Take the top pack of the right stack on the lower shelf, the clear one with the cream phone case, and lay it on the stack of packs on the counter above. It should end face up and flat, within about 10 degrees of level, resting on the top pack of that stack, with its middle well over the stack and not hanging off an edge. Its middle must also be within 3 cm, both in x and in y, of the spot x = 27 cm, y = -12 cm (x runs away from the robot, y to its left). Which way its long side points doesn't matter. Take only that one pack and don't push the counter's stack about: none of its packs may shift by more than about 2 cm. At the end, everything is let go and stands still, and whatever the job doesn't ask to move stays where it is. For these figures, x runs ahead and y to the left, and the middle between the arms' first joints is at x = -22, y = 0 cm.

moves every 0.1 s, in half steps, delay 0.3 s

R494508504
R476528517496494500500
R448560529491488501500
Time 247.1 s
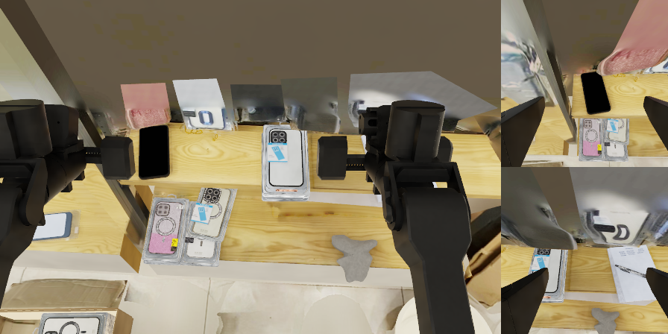C561 R548640337502564577600499499086 L432642339502564577600501497086

R422592536487484499500
R397622533486482499500
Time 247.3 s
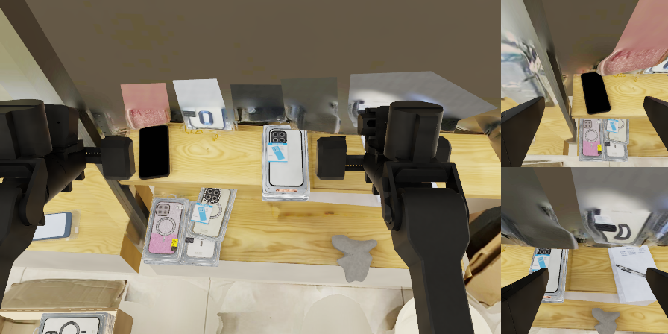C561 R546642338501564577600498501086 L432642339502564577600501497086

R377646519482478497500
R360666495480474496500
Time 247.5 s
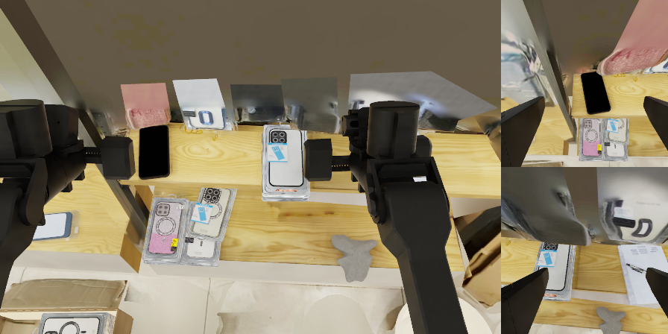C561 R541649341497567574600499505086 L432642339502564577600501497086

R355678465481472493500
R361682433483472489500
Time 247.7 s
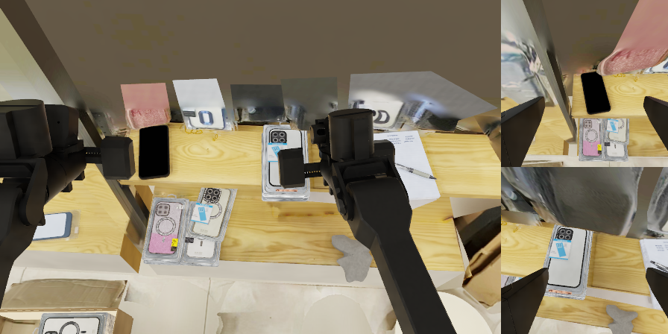C561 R526666344492572569599498514086 L432642339502564577600501497086

R379678403484470487500
R402670378484470485500
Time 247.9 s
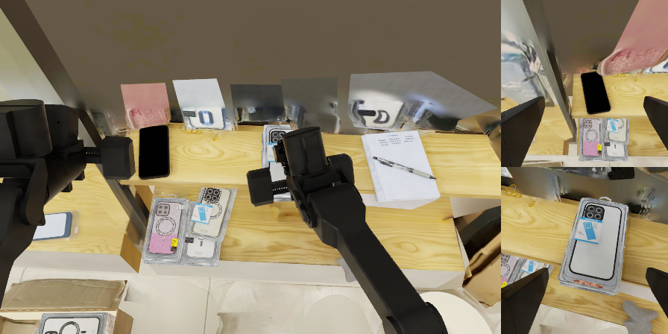C561 R516679341488576564598498522086 L432642339502564577600501497086

R434654367488470482500
R462632365492472482500
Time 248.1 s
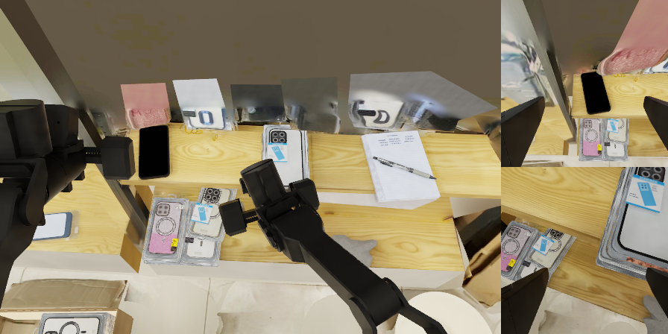C561 R499702330484581556594494535086 L432642339502564577600501497086

R487610375495474485500
R504586390497478486500
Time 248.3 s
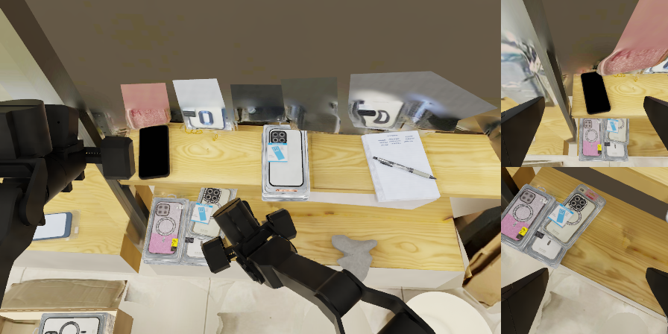C561 R492718316484585550589491545086 L432642339502564577600501497086

R515562411498482489500
R516542436499486491500
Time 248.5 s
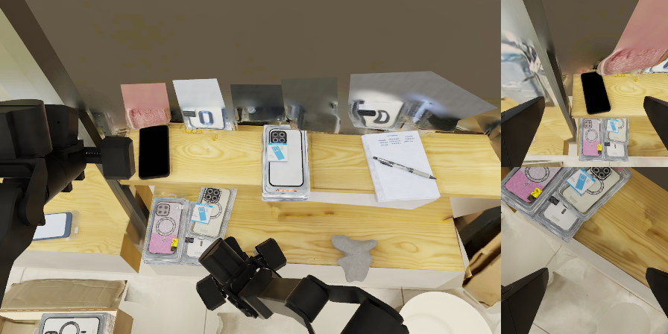C561 R491726306484587547585487552086 L432642339502564577600501497086

R512522464500492496500
R504508489
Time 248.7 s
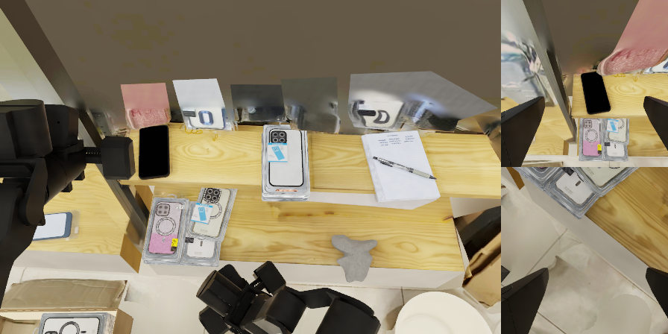C561 R492734296484588545580484558086 L432642339502564577600501497086

hold
hold
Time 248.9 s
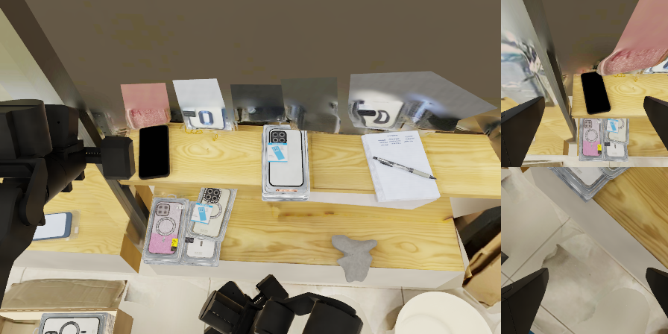C561 R494738290485588544576482562086 L432642339502564577600501497086

hold
hold
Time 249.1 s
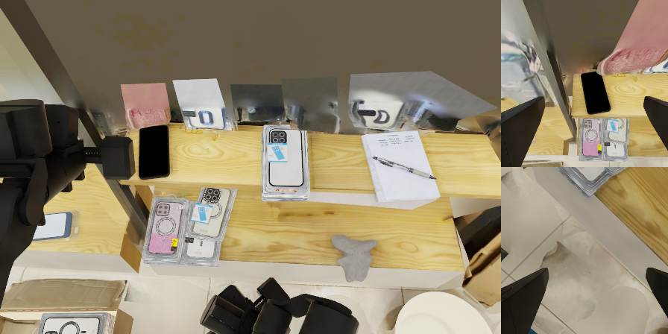C561 R494738290485588544576482562086 L432642339502564577600501497086

R495500502501502503500
R486500509500510506500
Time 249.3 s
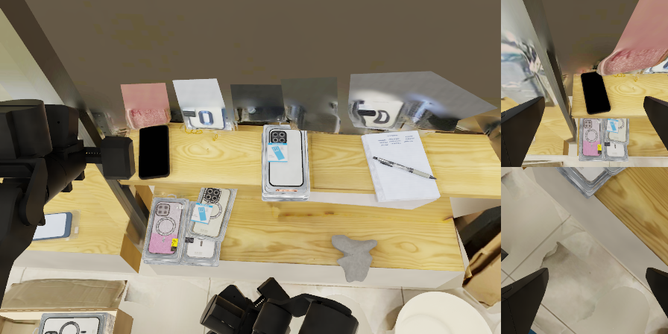C561 R494738290485588544576482562086 L432642339502564577600501497086

R475502520497518514500
R462504532495526524500
R454508540495534530500
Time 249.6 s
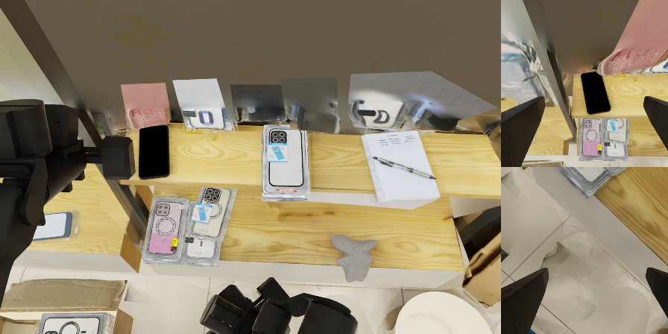C561 R493738290484588545578483560086 L432642339502564577600501497086

R446508550494542536500
R443510559492546542500
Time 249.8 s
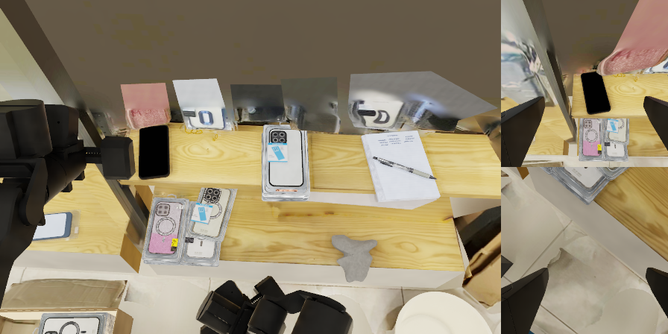C561 R490739293482588545584490554086 L432642339502564577600501497086

R439512569490550548500
R440512577489552549500
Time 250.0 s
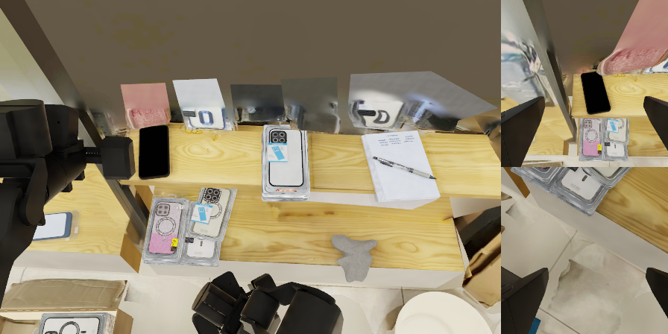C561 R486740296479586546590498545086 L432642339502564577600501497086

R442514583487552551500
R450516586486552552500
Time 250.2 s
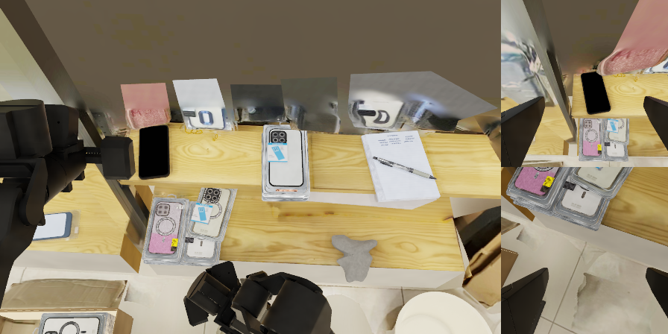C561 R480741302475584547595512529086 L432642339502564577600501497086

R455516588487552555500
R463516589487550555500
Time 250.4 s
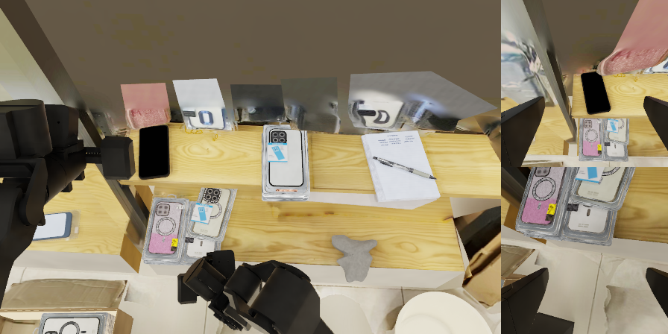C561 R473743312469581550594533505086 L432642339502564577600501497086

R471516585486546552500
R475514580487542551500
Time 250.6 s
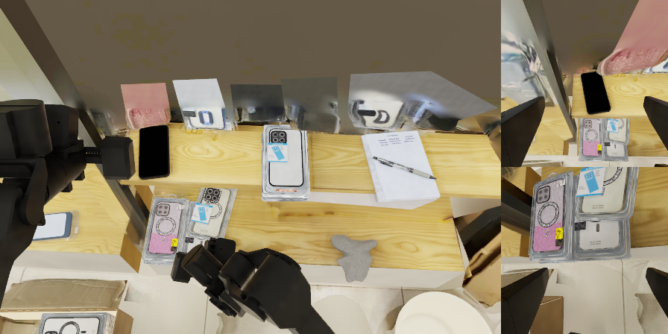C561 R468745321464577553585550486086 L432642339502564577600501497086

R484514575488538547500
R488512568490534543500
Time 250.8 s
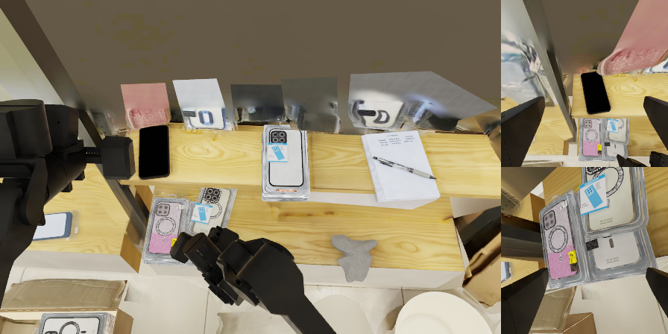C561 R465747329459572556571564470086 L432642339502564577600501497086

R495510558490528537500
R499510547493522529500
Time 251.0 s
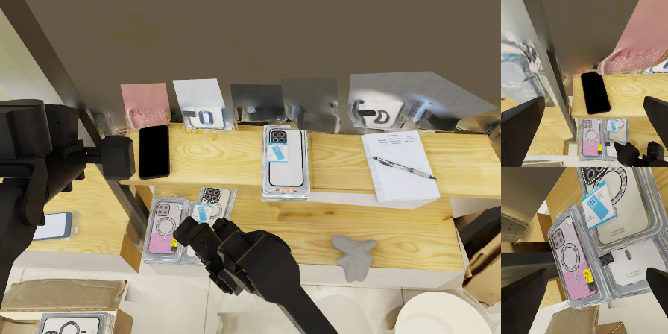C561 R464749335457569558559570460086 L432642339502564577600501497086

R500508534496514522500
R499506519497508514500
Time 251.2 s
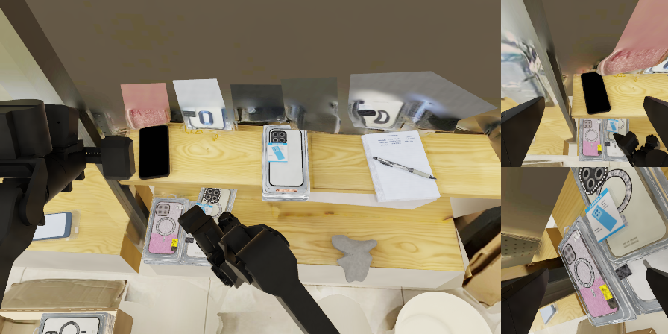C561 R463751343455564562540577450086 L432642339502564577600501497086

R499502508498504506500
hold
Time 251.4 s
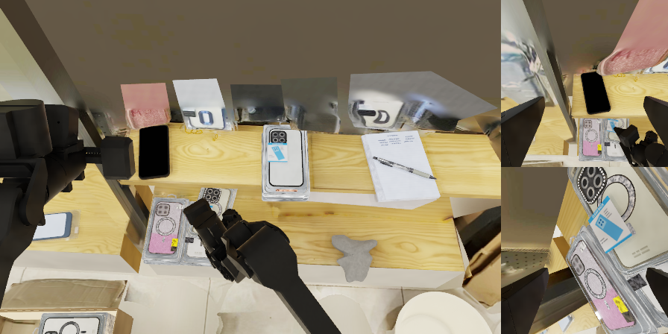C561 R463751346454562563532578447086 L432642339502564577600501497086

hold
hold
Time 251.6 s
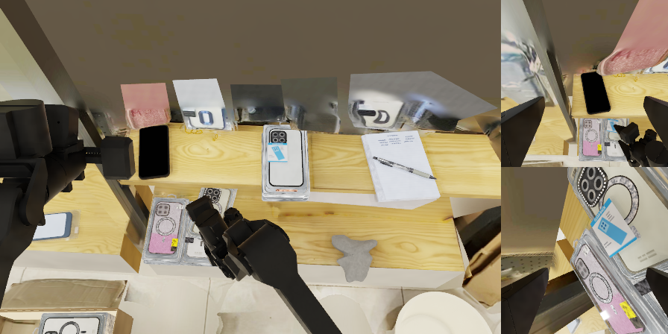C561 R463752347452561564528579445086 L432642339502564577600501497086

hold
R501500503500500500468
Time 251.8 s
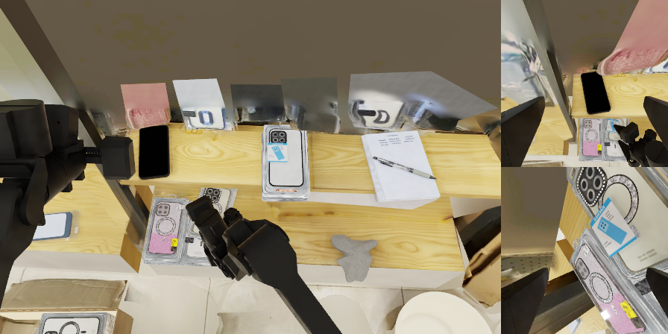C561 R463752347453561564528579445086 L432642339502564577600501497086

R502502507500500500468
R501504509500500500483
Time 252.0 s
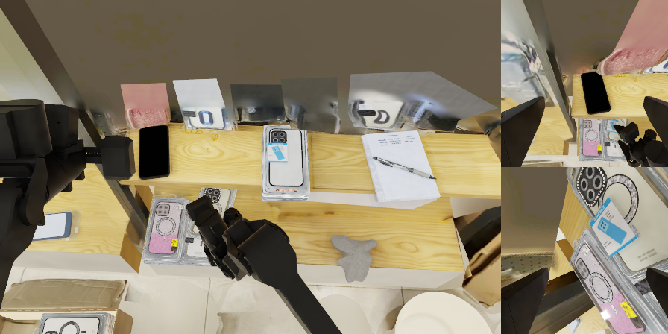C561 R463752347453561564528579445086 L432642339502564577600501497086

R502506507
R502506507
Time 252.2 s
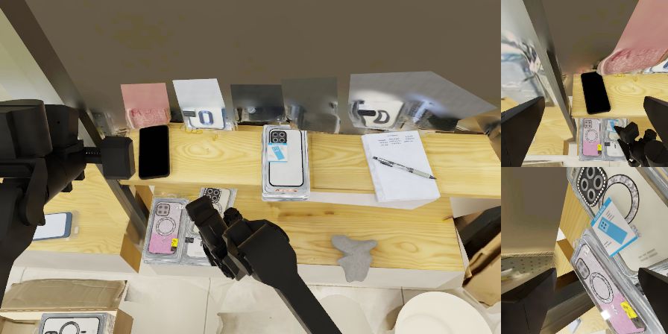C561 R463752348453561564528579445061 L432642339502564577600501497086

R502506507
R503506508
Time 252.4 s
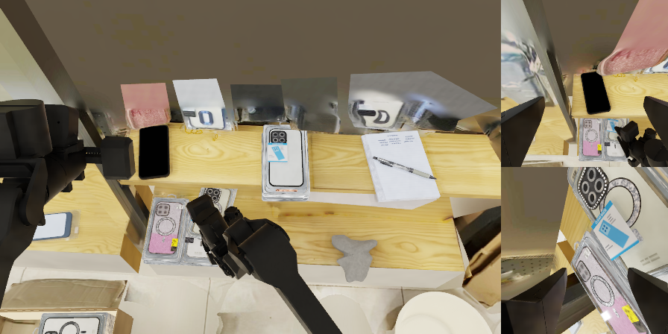C561 R463753349453561564528579445056 L432642339502564577600501497086

R502506505
R502506507
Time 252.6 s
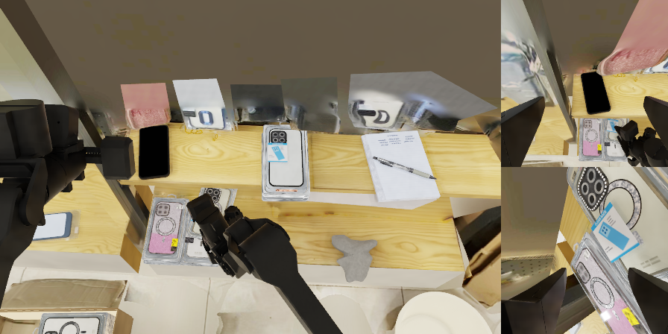C561 R463753349453561564528579445054 L432642339502564577600501497086

R502508507
R502508507
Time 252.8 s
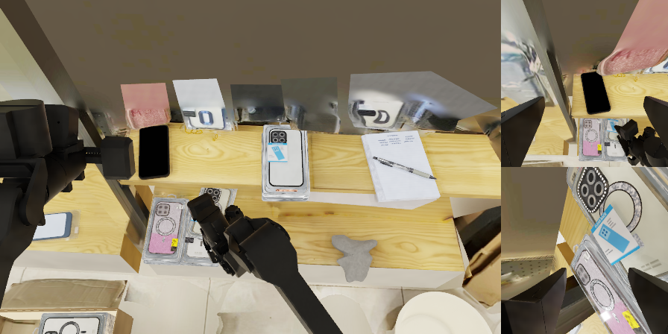C561 R463754350453561564528579445054 L432642339502564577600501497086

R502506507
R502506507
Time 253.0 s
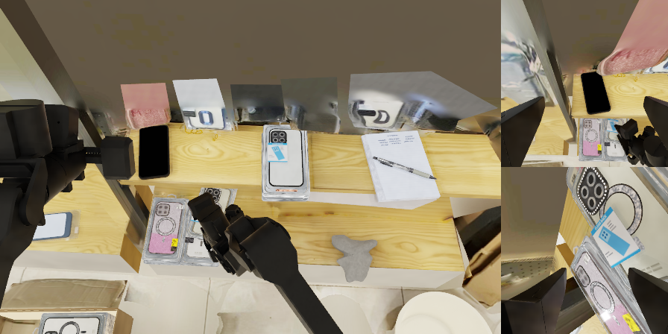C561 R463754351453561564528579445054 L432642339502564577600501497086

R502506507
R502506507
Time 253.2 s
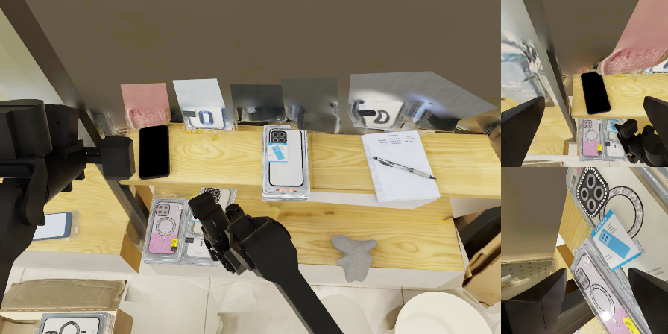C561 R463755351453561564528579445054 L432642339502564577600501497086

R502506507
R502506507
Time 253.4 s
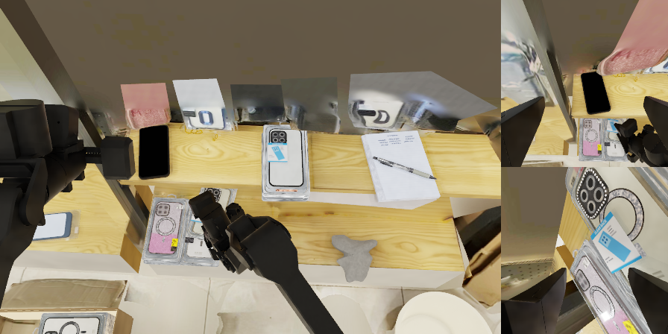C561 R464755352453561564527579445054 L432642339502564577600501497086

R502506507
R502506507
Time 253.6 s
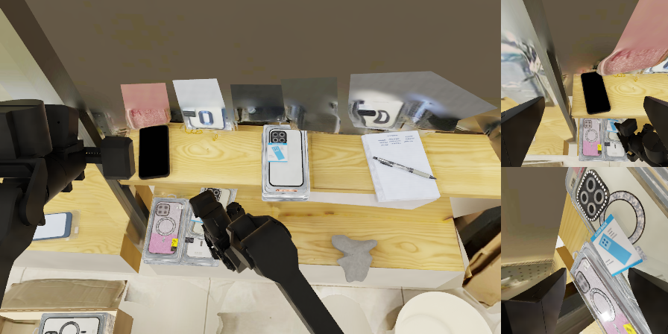C561 R464756353453561564527579445054 L432642339502564577600501497086

R502506507
R503508503
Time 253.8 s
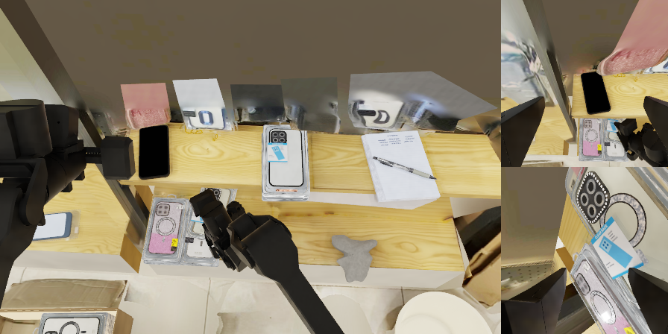C561 R464756354453561564527579445054 L432642339502564577600501497086

R500508500
R501510498
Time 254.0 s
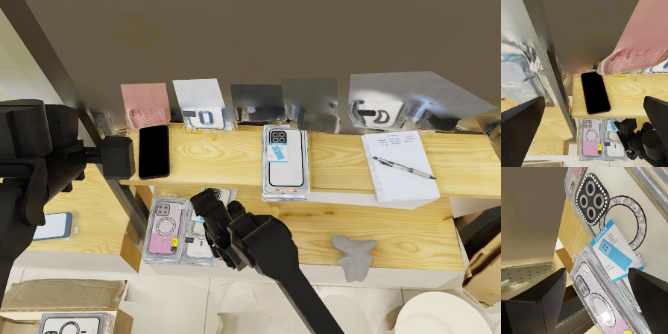C561 R464757354453561564527579445054 L432642339502564577600501497086

R500508500
R502508501
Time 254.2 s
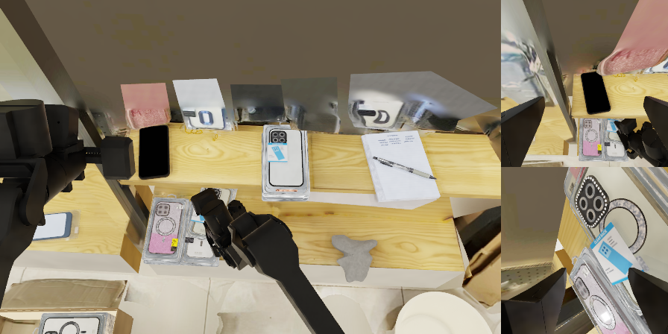C561 R464757355453561564527579445054 L432642339502564577600501497086

R500508500
R499506502
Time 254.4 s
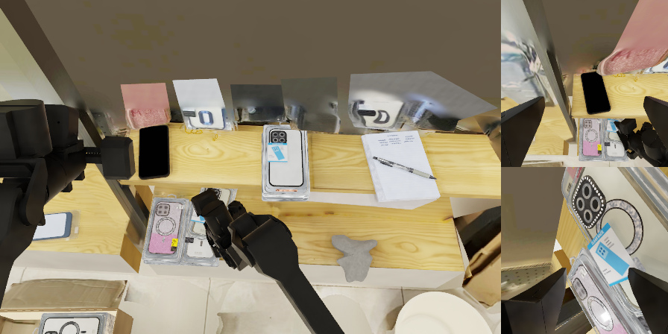C561 R464758355453561564528579445054 L432642339502564577600501497086

R500508500
R500500500
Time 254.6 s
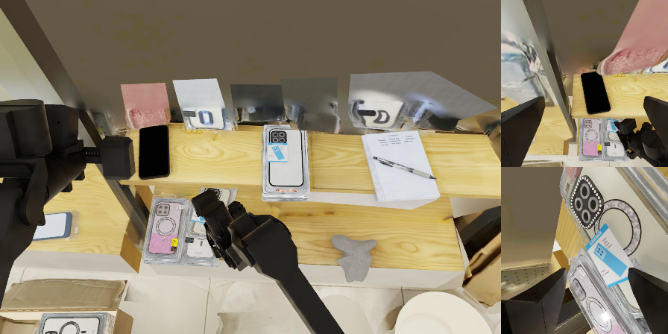C561 R464759355453561564527579445054 L432642339502564577600501497086

R500500500
hold
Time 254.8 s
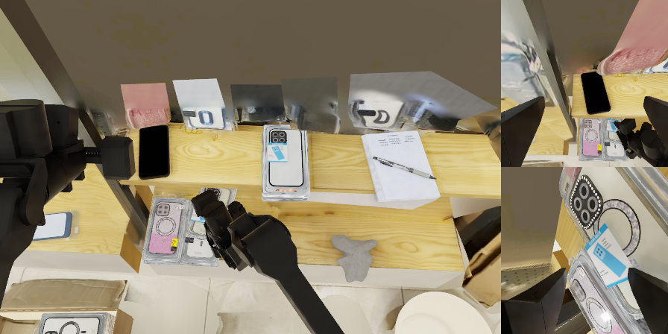C561 R464759355453560564527579446054 L432642339502564577600501497086

hold
R501502498
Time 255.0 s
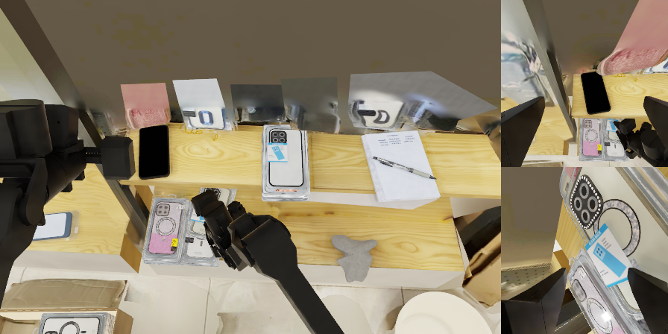C561 R464759355453560564527579445054 L432642339502564577600501497086

R501504498
R499504485
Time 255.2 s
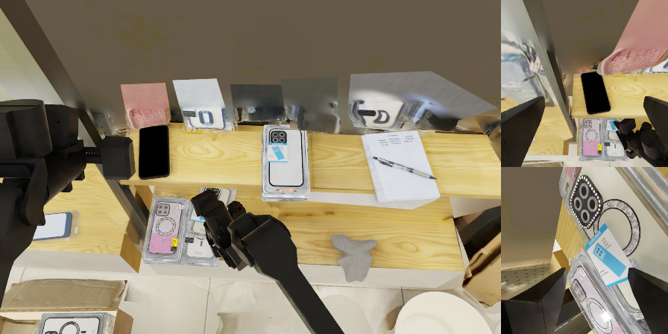C561 R464759355453561564527579445054 L432642339502564577600501497086

R499502474
R500504466
R502502468
R500504468
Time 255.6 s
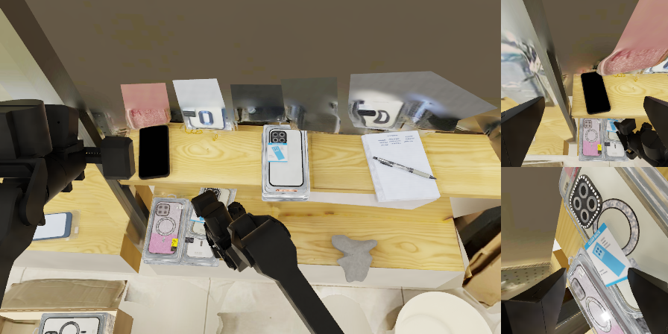C561 R464759353452560564528579446054 L432642339502564577600501497086

R501502470
R500502468
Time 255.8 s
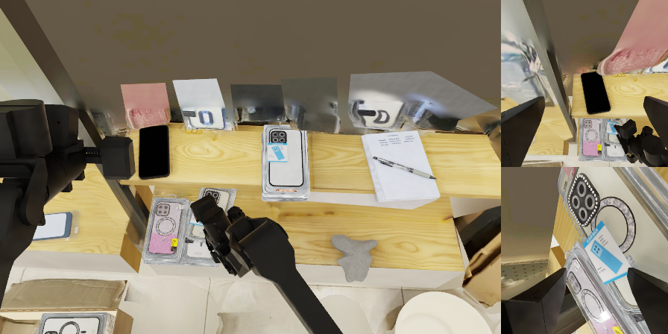C561 R464759350452560564528579446054 L432642339502564577600501497086

R501502477
R501502477
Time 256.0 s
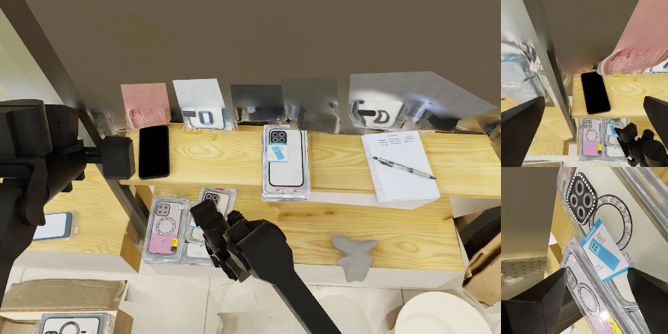C561 R464759347452560564528579446054 L432642339502564577600501497086

R502502473
R502500468
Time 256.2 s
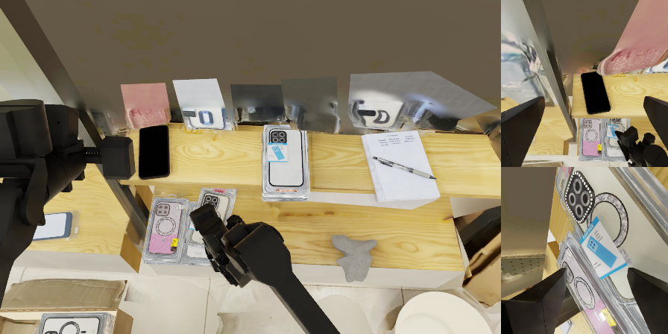C561 R464759344453560564528579446053 L432642339502564577600501497086

R500502468
R500502468
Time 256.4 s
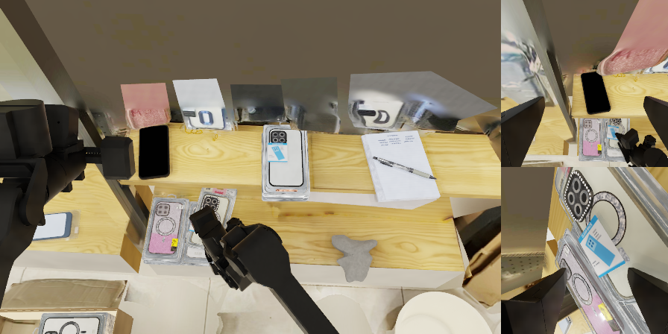C561 R464759343453561564528579446053 L432642339502564577600501497086

R501500470
R501500470
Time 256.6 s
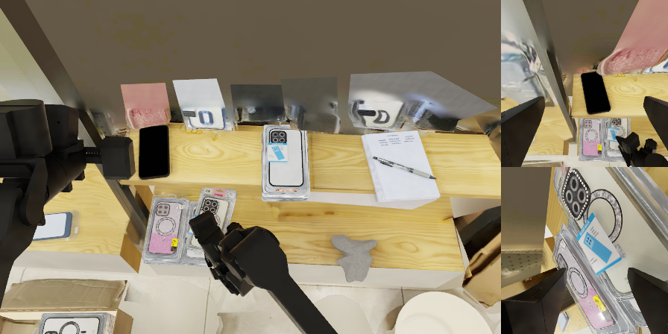C561 R464759339453561564528579446053 L432642339502564577600501497086

R501502475
R501500475
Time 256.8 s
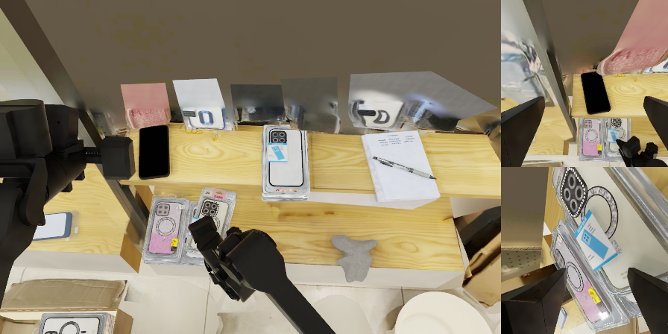C561 R464759336453561564528579446053 L432642339502564577600501497086

R500500472
R499500470
